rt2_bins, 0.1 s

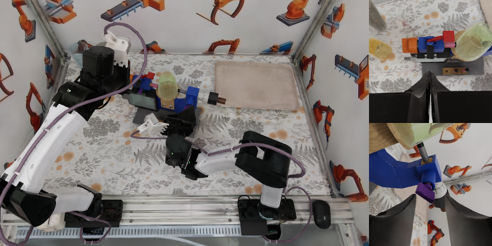R 295 -23 207, 100 -5 1, -3 -33 94, 42. L 342 170 322, 83 -24 -51, -27 -96 1, 0. Camera -172 7 954, 49 -2 -87, -1 -100 2

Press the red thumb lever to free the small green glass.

0 126 128 129 129 130 132 142 128 128 128 128 128 128 255
